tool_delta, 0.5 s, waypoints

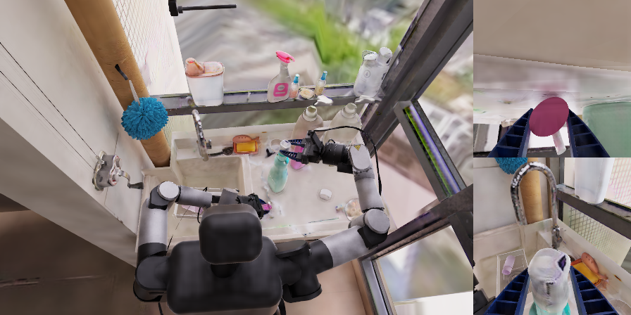R 195 957 636, -89 27 37, 39 3 92, 46. L 132 1245 483, 66 71 23, -33 0 94, 36. Camera 1265, -1 85 52, 100 1 0

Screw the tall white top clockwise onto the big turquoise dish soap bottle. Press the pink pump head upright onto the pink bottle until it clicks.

R487500505500500500478 L502499502500503501482
